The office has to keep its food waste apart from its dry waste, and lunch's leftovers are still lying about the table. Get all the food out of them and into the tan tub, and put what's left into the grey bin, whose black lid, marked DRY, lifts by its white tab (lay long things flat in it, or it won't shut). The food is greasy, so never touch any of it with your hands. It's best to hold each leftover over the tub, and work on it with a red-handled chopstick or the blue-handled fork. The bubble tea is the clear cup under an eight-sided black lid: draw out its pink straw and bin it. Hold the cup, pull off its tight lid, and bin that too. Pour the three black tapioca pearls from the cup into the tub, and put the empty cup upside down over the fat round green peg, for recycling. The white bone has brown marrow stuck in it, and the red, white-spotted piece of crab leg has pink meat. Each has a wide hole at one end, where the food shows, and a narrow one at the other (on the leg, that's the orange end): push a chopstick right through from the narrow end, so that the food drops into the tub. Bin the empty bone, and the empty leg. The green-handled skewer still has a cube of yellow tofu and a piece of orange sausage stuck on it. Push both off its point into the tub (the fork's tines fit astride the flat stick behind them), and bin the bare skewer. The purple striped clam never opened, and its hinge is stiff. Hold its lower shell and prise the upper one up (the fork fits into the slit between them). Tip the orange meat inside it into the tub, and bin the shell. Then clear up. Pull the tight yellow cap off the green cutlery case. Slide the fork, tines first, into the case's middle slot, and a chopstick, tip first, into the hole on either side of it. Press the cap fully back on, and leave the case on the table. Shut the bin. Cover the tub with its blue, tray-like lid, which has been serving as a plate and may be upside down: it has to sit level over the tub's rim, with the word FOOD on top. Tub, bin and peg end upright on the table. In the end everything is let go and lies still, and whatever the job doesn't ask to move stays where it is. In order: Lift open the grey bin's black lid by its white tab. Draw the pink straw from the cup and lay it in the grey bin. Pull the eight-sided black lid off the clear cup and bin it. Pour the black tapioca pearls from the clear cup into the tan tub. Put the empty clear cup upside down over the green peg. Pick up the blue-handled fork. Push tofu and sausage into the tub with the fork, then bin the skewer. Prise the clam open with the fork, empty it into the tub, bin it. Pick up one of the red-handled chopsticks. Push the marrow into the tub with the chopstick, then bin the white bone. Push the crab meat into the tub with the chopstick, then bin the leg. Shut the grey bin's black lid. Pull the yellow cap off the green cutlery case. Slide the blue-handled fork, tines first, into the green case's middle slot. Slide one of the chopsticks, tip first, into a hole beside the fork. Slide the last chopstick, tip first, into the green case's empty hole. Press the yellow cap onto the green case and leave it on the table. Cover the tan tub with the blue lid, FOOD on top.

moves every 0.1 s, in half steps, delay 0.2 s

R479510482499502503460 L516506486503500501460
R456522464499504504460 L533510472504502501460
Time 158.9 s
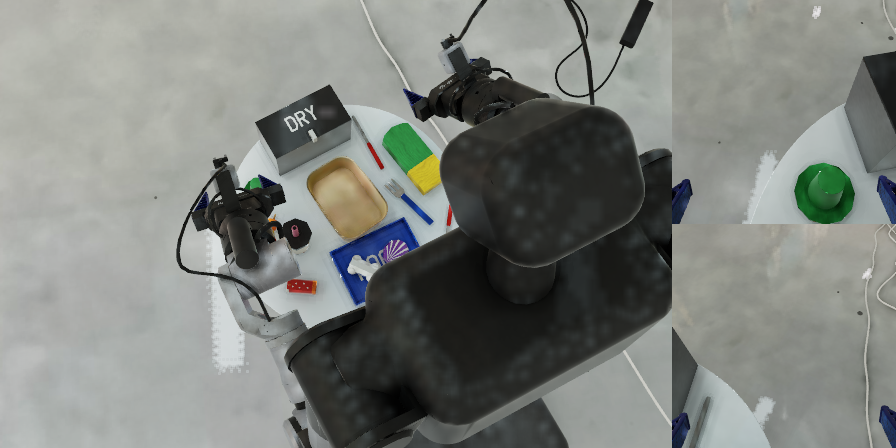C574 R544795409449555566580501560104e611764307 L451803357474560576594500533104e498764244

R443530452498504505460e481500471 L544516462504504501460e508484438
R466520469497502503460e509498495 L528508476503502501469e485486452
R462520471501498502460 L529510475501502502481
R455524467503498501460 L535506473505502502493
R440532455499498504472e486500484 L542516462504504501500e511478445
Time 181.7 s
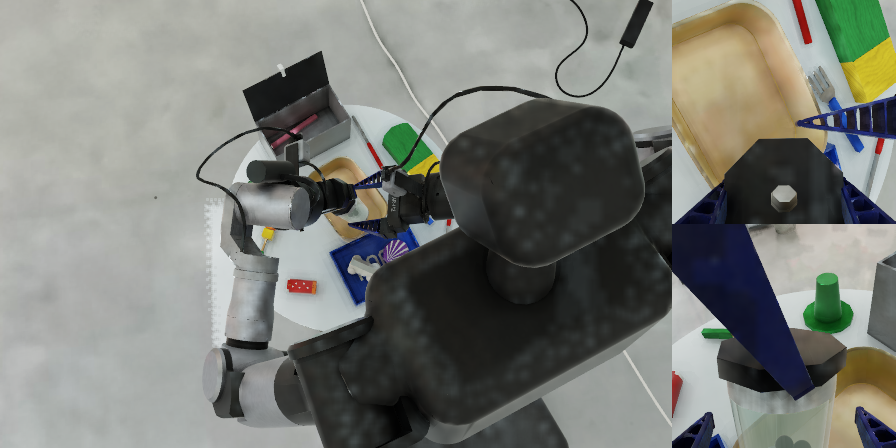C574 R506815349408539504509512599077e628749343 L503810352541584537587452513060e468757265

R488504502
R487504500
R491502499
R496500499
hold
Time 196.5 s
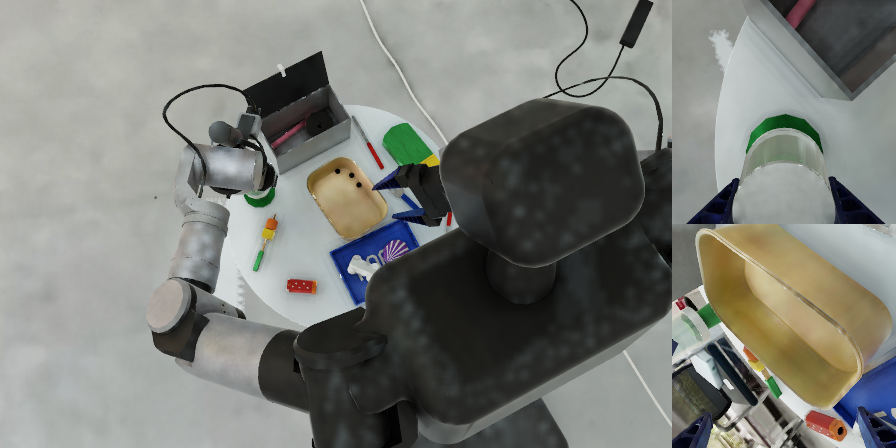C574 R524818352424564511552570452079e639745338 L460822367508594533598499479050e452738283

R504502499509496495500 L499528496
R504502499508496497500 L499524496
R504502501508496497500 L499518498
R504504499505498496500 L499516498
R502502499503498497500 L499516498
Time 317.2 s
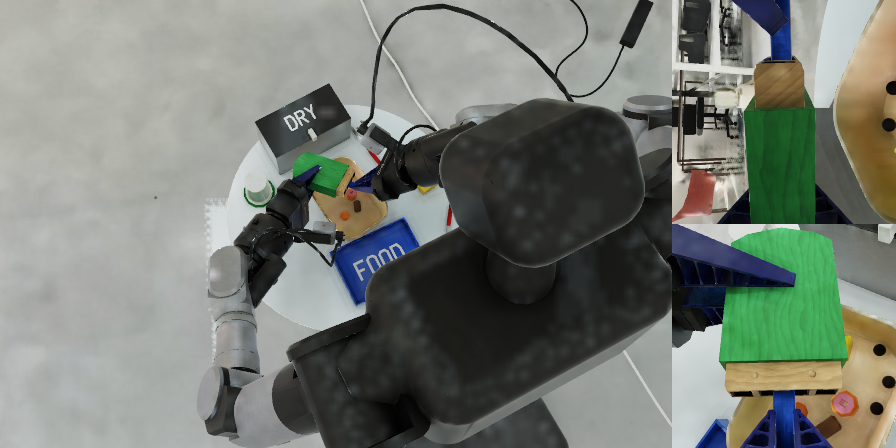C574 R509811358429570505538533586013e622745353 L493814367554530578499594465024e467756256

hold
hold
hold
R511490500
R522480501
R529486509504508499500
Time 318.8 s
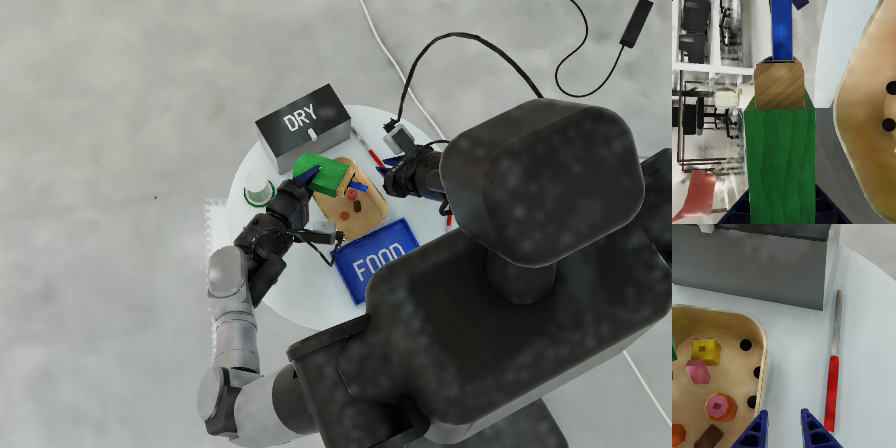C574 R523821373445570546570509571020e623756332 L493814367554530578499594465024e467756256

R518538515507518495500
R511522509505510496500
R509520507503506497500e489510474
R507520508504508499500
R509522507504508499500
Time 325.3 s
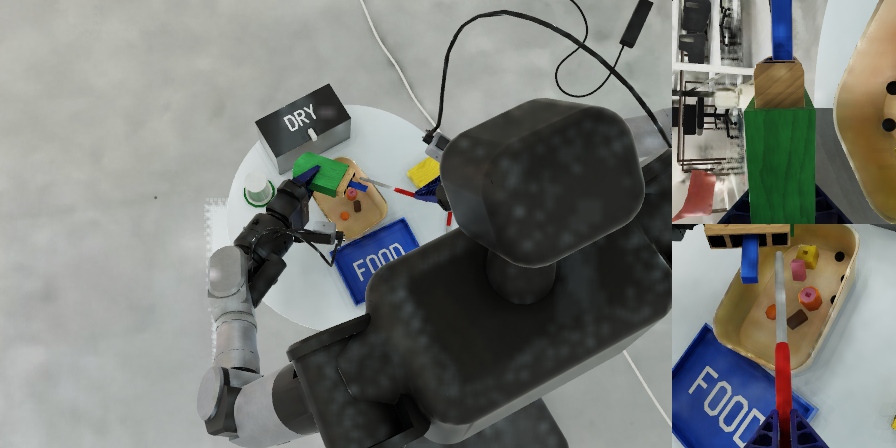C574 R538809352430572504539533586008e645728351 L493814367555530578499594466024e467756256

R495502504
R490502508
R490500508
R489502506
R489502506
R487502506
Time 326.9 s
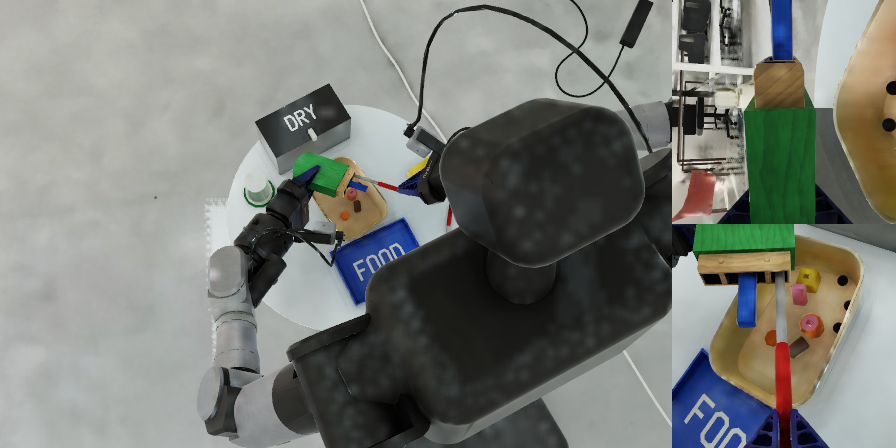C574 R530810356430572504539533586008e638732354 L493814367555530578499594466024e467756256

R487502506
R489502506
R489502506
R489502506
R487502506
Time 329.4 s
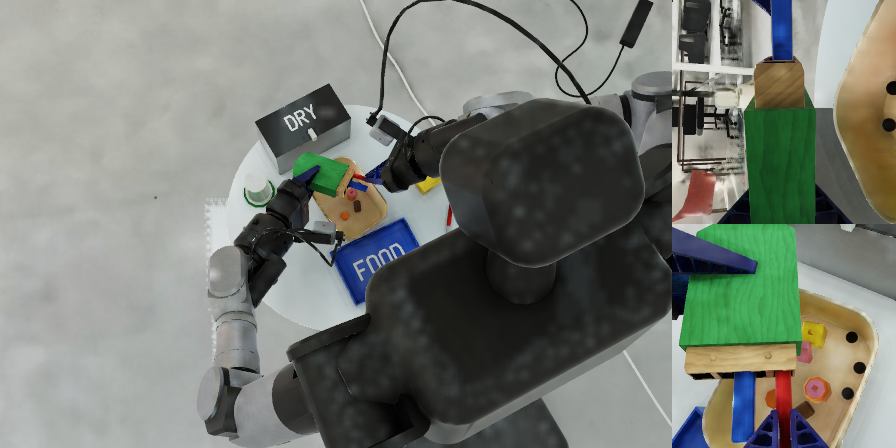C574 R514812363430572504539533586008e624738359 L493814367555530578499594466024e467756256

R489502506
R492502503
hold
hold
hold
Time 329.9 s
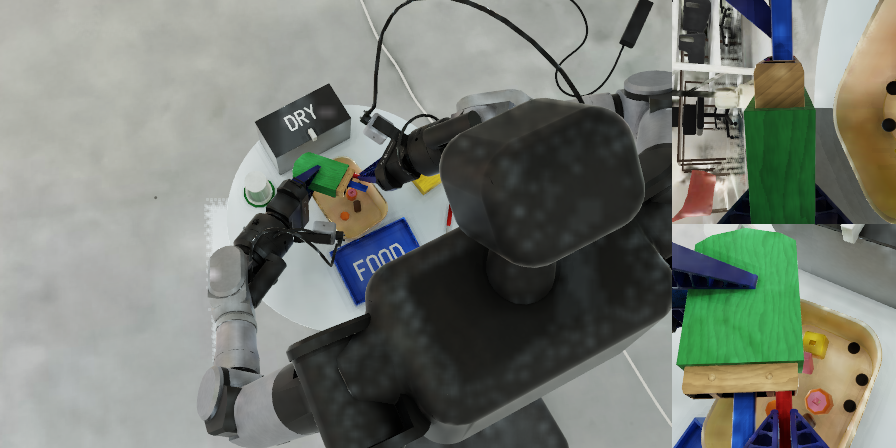C574 R512812363430572504539533586008e621738360 L493814367555530578499594466024e467756256

hold
R501500502500498500514
R501500502500498500510
R501500502500500500507
hold
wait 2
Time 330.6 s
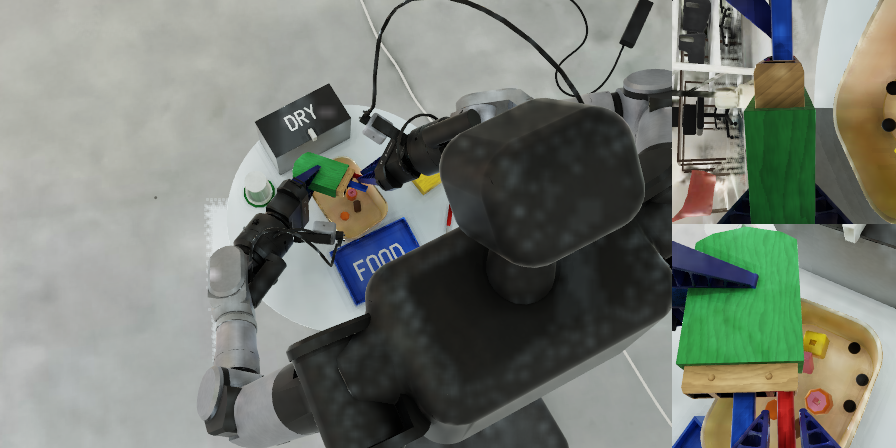C574 R512812363430572504539533586018e622738360 L493814367555530578499594466024e467756256

R513490500503502501500
R525480498
R538486487509502501500
R541492479518504502500
R552508461522508503500
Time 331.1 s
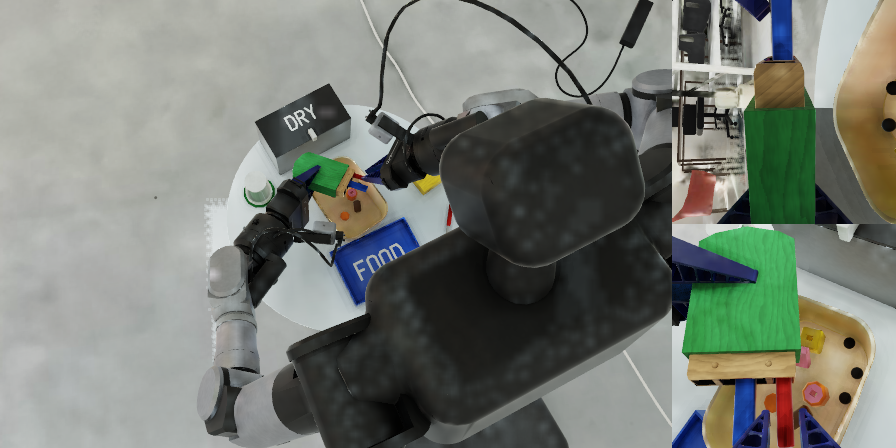C574 R517809363430570510540528588018e628739354 L493814367555530578499594466024e467756256

R555514458529508505500
R556520455532504506500
R556520461532502508500
R553524471532498508500
R552530478532494506500
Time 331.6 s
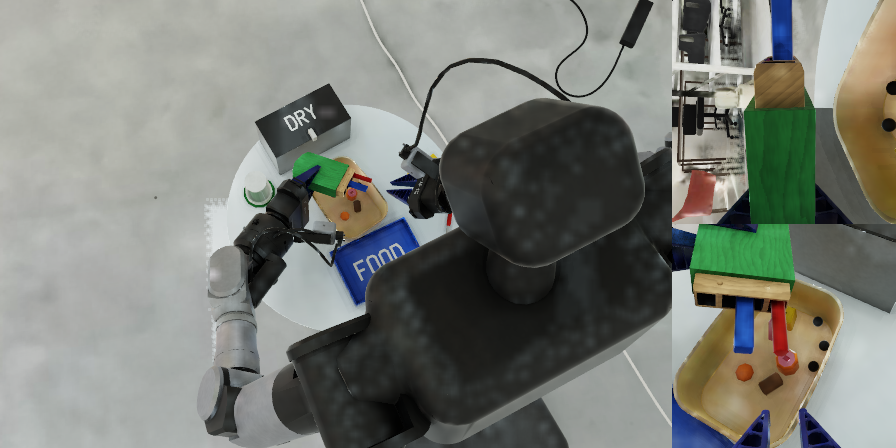C574 R529812356427561531542504591018e640745335 L493814367555530578499594466024e467756256

R548534492529488505500
R544536498528484503500
R538534512528480501500
R534536513523478500500
R529532522523474500500
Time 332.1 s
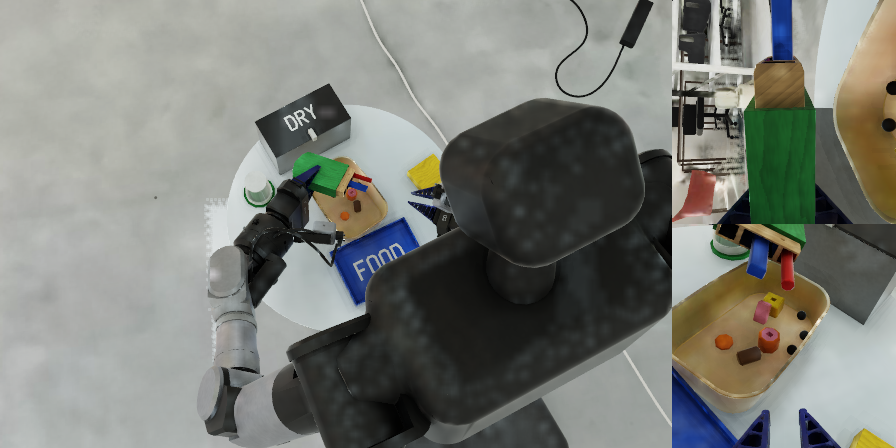C574 R538818354419547535529480594018e647746313 L493814367555530578499594466024e467756256

R529532522521472499500
R526528525520470495500
R521524524519468493500
R517520524519466493500
R518520521516468492500
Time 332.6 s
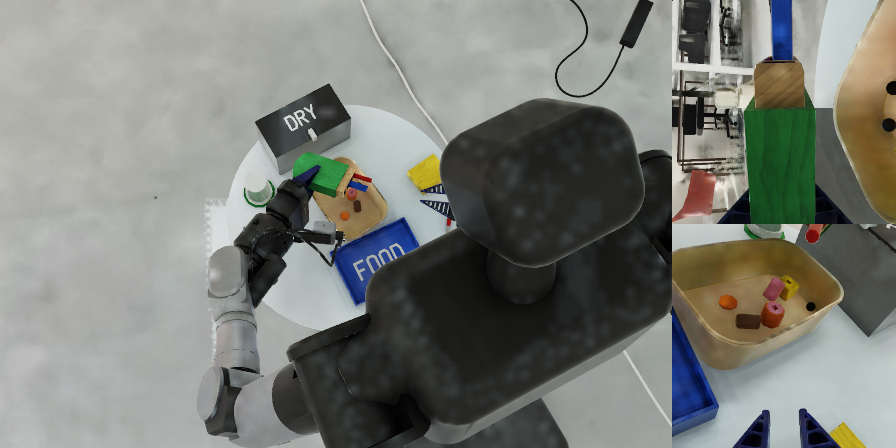C574 R544825358412542520502462592018e645748312 L493814367555530578499594466024e467756256

R517518519514466491500
R516516516511464490500
R515512514511464488500
R514510510511464488500
R515510507508466487500
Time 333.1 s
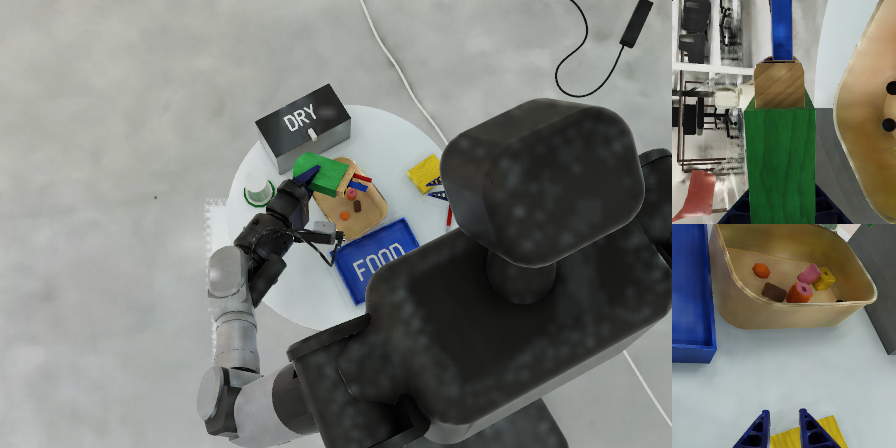C574 R548829362413548497471452583018e643746327 L493814367555530578499594466024e467756256

R517508505506466485500
R516506503505464483500
R516504503504466482500
R517502500504466480500
R516502499504466480500
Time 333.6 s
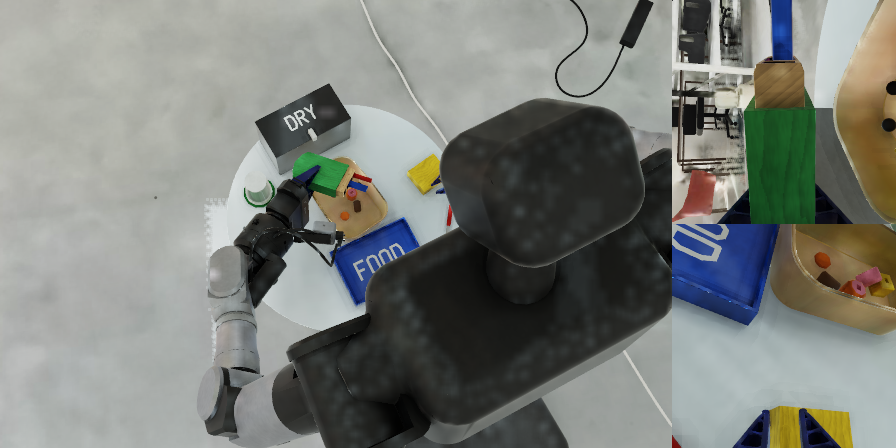C574 R552831363425560474441455567018e639741343 L493814367555530578499594466024e467756256

R516500499501468478500
R518498498498468477500
R518496498498468477500
R520496495500470477500
R519496493498472475500
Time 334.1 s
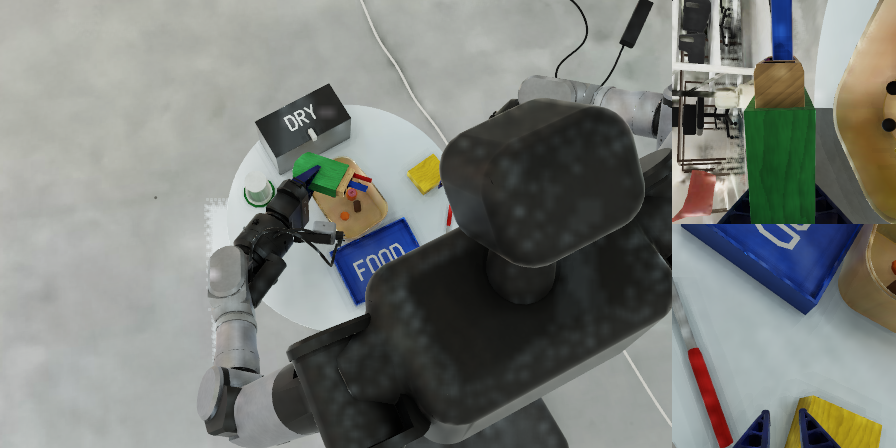C574 R556831362449573455417469546018e631735356 L493814367555530578499594466024e467756256

R516494492497472473500
R513492495496474472500
R515492495495474472500
R513500495497480478500
R509506497499486484500
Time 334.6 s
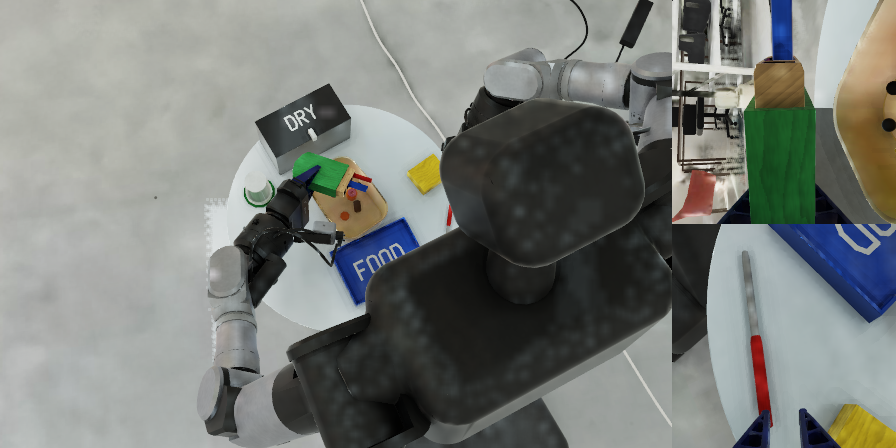C574 R561830360480580443403493524018e620732364 L493814367555530578499594466024e467756256

R507510495499492492500
R501512497
R503514497
R501512496e489498504
R503508497e491496505
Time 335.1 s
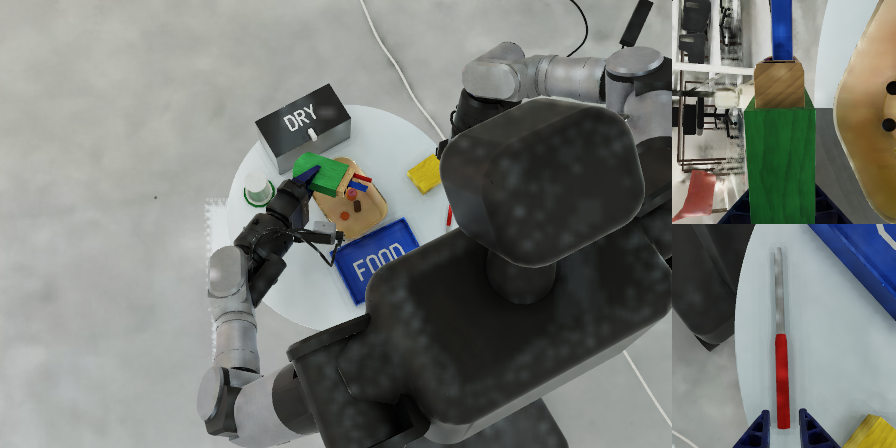C574 R562832359489581442402499518018e613733367 L493814367555530578499594466024e467756256

R503502503
hold
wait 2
R499514498
R499526496
R499530492
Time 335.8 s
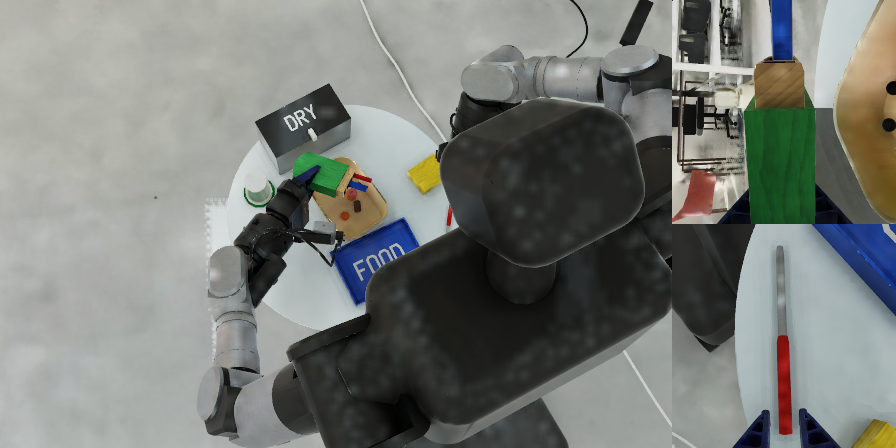C574 R562834359489581442402499518018e612733367 L493814367555530578499594466024e467756256

R502520495
R502516495
R502516493499500498500
R502518493
R500516494
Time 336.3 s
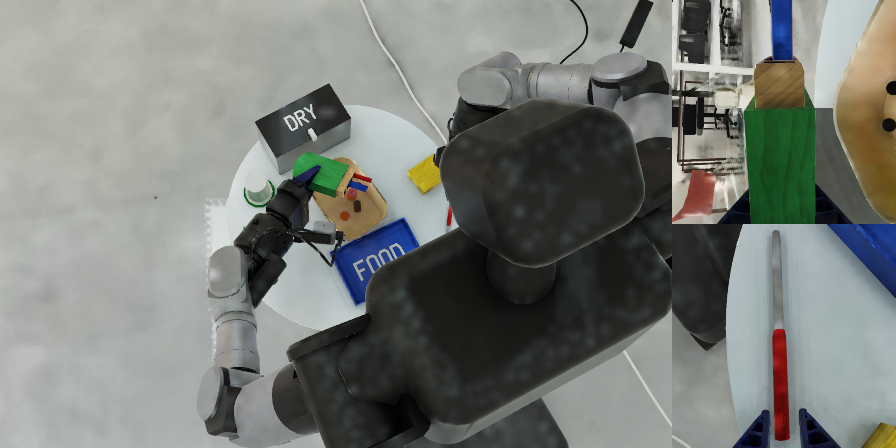C574 R562839358489581442402500518018e609736365 L493814367555530578499594466024e467756256

R502516493
R502516493
R502514495
R502508495
R502502495
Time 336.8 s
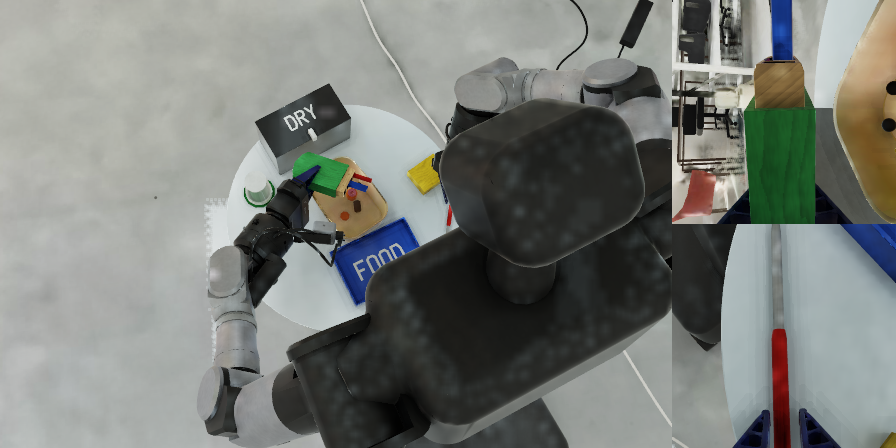C574 R561842357489581442402500518018e607737364 L493814367555530578499594466024e467756256

R502502495
R503502497
R503502497
R503502497
R503502497
R503502497
R503502497
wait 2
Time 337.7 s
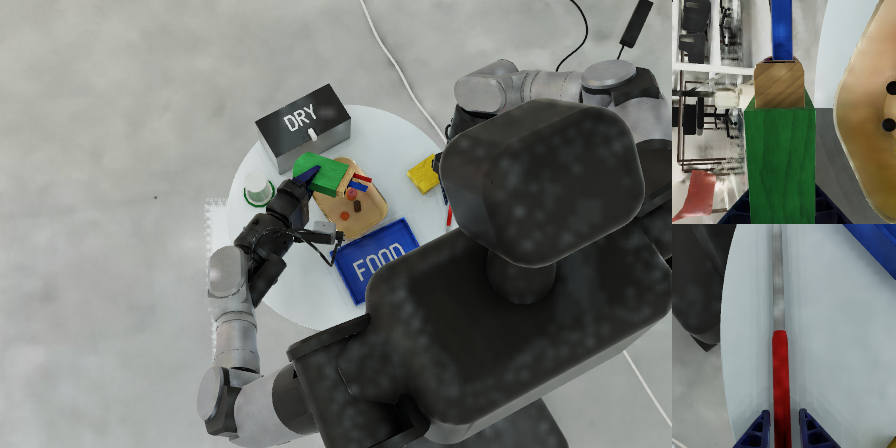C574 R562842357490581442402500518018e607738364 L493814367555530578499594466024e467756256

hold
R500500500500500500482
R500500500500500500482
R500500500500500500492
R500500500500500500492
R500500500500500500492
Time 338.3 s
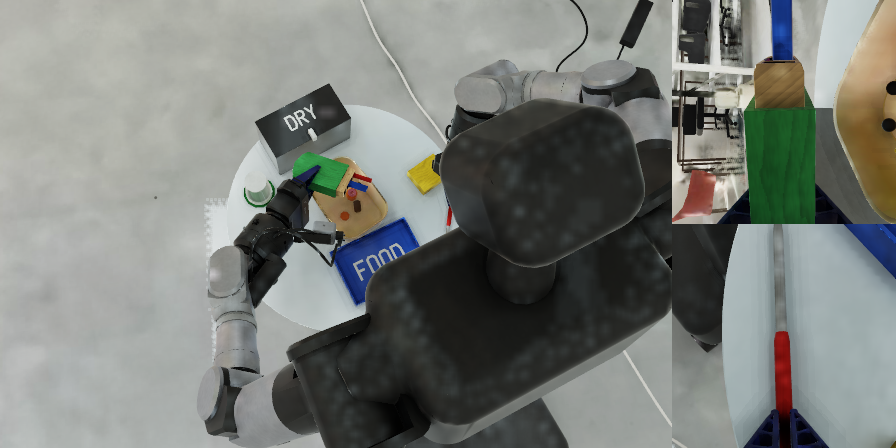C574 R562843357490581442402500518008e608737364 L493814367555530578499594466024e467756256

R500484500
R500466500
R493460498497508499492
R488462496497516497492
R482468491497526497492
R479472488494532496492
R481474483494534496492
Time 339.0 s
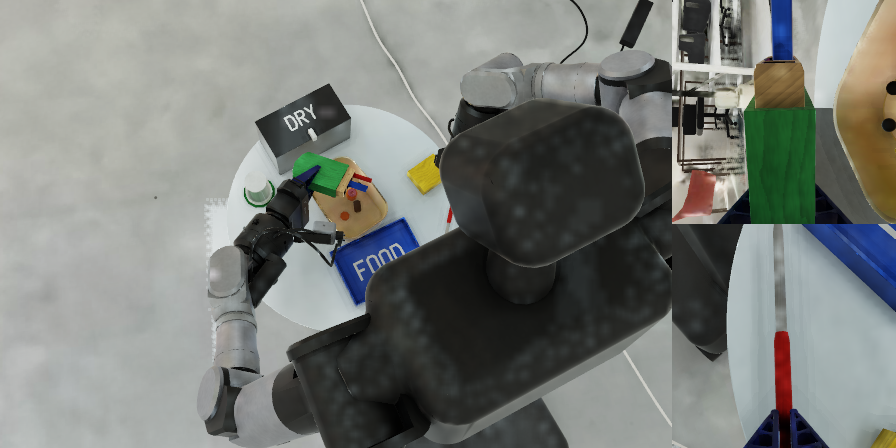C574 R560834356485580443405503530008e614733366 L493814367555530578499594466024e467756256

R478474486494536496492
R480474484494536496492
R480474486494536496492
R482474485494534496492
R480474486494534496492
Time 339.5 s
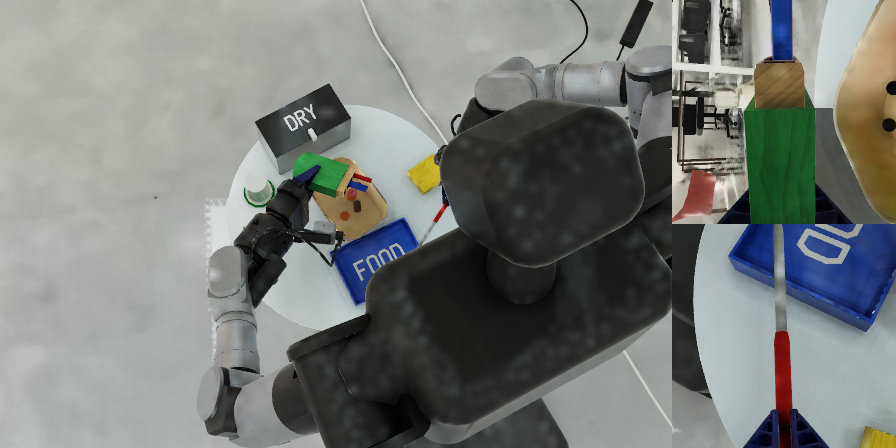C574 R556828353470579446421511560009e622730365 L493814367555530578499594466024e467756256

R480474486494534496492
R480474486494536494492
R480474486494536494492
R481474483496534495492
R483476482496534495492
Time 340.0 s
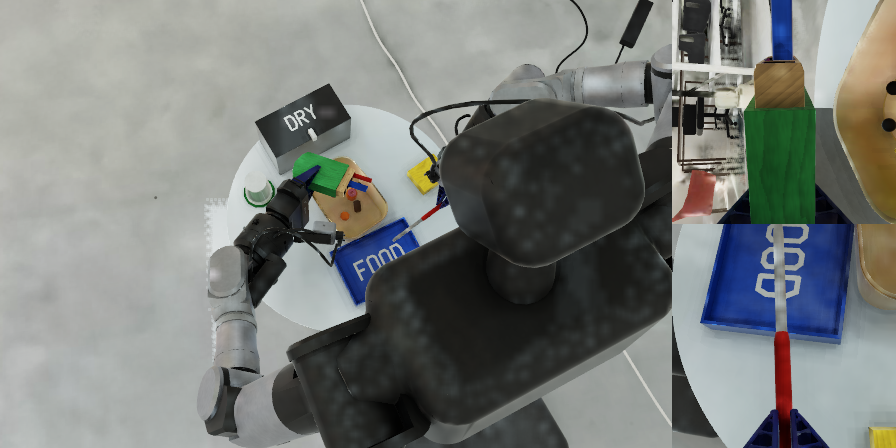C574 R550821350456578456450519584009e630725364 L493814367555530578499594466024e467756256

R483474481494534496492
R481474483494534494492
R481474483494534494492e508478506
R480472486494532496492
R482472485496532495492
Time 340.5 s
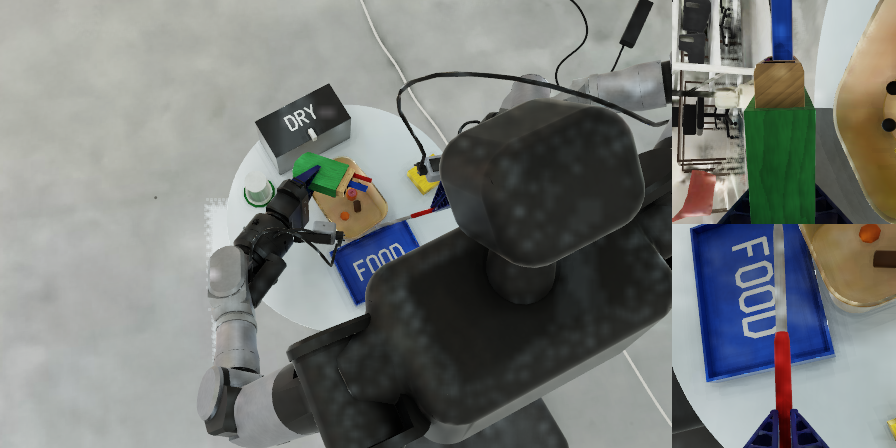C574 R547816347449579467479526594009e634721364 L493814367555530578499594466024e467756256

R480474486496534495492
R479474482494534496492
R481474483494534496492
R481472483494534496492
R481474483494534496492
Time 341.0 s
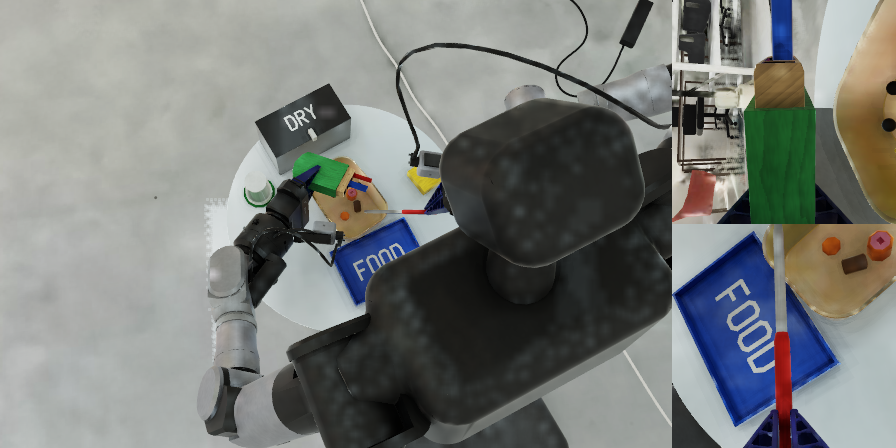C574 R542810344445581481512530595008e636721363 L493814367555530578499594466024e467756256

R480474484494534496492
R479480488497524497492
R479486495497514499492
R485492499497510499492
R486496503
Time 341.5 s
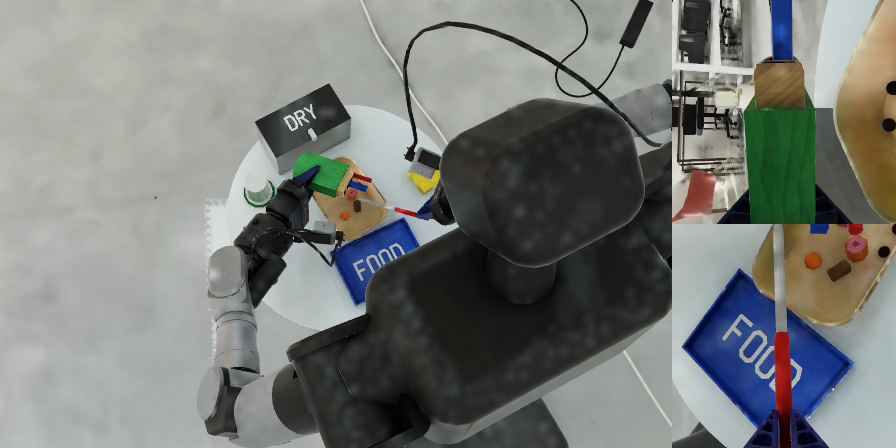C574 R538805341445583492537533587008e636727359 L493814367555530578499594466024e467756256

R487500505e491520493
R486502509e491520493
R487502506
R491500505
R495500504
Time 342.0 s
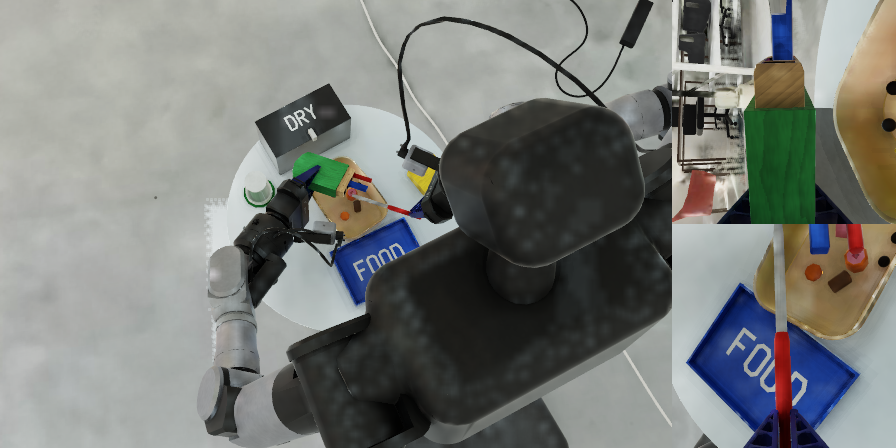C574 R535805342445583492539534586008e634730359 L493814367555530578499594466024e467756256

hold
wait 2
R493498505
R489498506
R487500506
R487500506502500499492
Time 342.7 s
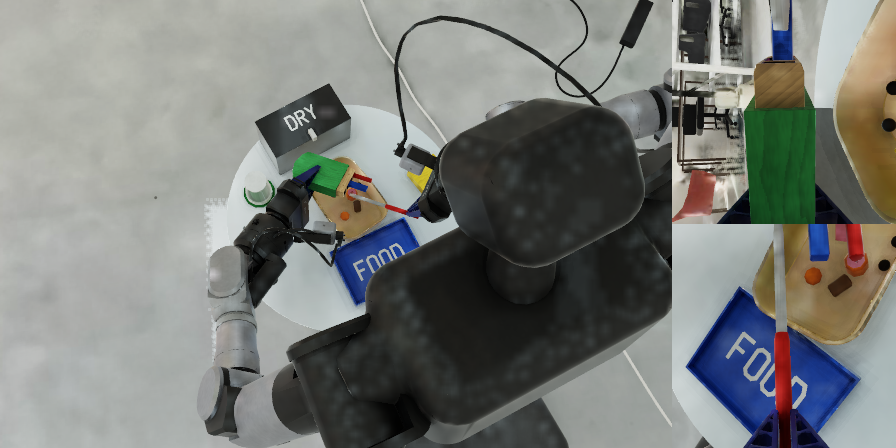C574 R533805343445583493539533586008e633731359 L493814367555530578499594466024e467756256

R487500506
R486500507
R487502506
R487502505e490514495
R487502505e490514495
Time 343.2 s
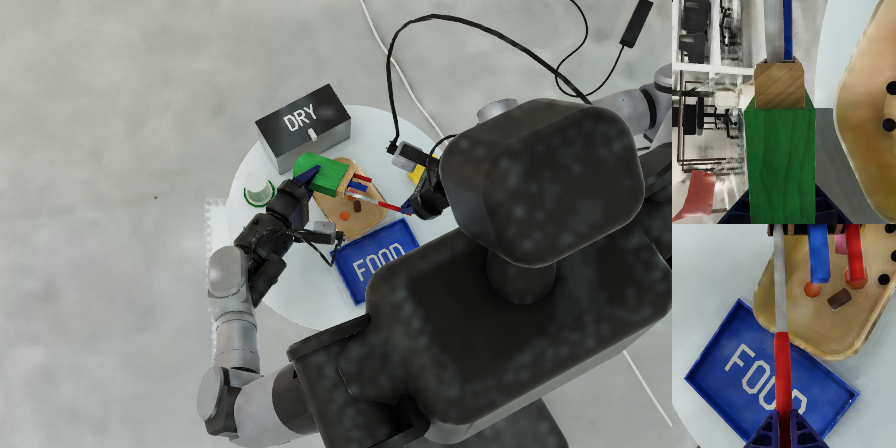C574 R530805344445583493539533586008e630732360 L493814367555530578499594466024e467756256

R489502506
R489502506
R486502507
R486502507
R487502506
